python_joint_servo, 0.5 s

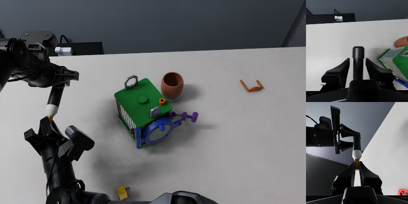R joints 79 151 -121 75 -55 9, 358 258 143, 94 35 -3, 9 -33 -94, 12. L joints -14 110 -94 -5 52 4, 474 243 172, 46 -11 -88, -15 -99 5, 46. Camera -8 16 719, 59 -4 -81, -6 -100 0
right.servo_j([1.379, 2.632, -2.110, 1.307, -0.966, 0.165])
right.gripper.move(0.012)
left.servo_j([-0.240, 1.919, -1.637, -0.080, 0.903, 0.077])
left.gripper.move(0.046)

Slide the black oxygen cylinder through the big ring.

right.servo_j([1.379, 2.632, -2.110, 1.309, -0.964, 0.165])
right.gripper.move(0.000)
left.servo_j([-0.243, 1.908, -1.642, -0.068, 0.922, 0.069])
left.gripper.move(0.048)
